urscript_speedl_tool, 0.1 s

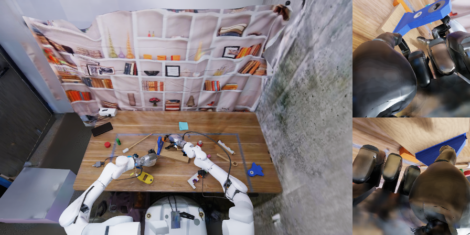R -56 1212 696, -75 66 -4, 11 7 -99, 61, tips 38 -132 242, 39 -205 241, 36 -146 143, 59 -145 137, 72 -151 119. L -161 1185 593, -7 56 83, 100 -1 9, 0, tips -34 172 214, -38 179 217, -21 159 126, 2 160 127, 18 171 111. Camera 1289, 1 78 62, 100 -2 0

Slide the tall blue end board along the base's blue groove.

speedl(in_tool([-0.005, 0.011, 0.004, 0.16, -0.26, 0.11]), a=5) # right
rq_move(82) # right
set_thumb([0.000, 0.000, 0.000]) # right
set_index([0.000, 0.000, 0.000]) # right
set_middle([0.000, 0.000, 0.000]) # right
set_ring([0.000, 0.000, 0.000]) # right
set_little([0.000, 0.000, 0.000]) # right
speedl(in_tool([0.075, -0.078, -0.048, 0.01, 0.02, 0.02]), a=5) # left
rq_move(255) # left
set_thumb([0.000, 0.000, 0.000]) # left
set_index([0.000, 0.000, 0.000]) # left
set_middle([0.000, 0.000, 0.000]) # left
set_ring([0.000, 0.000, 0.000]) # left
set_little([0.000, 0.000, 0.000]) # left
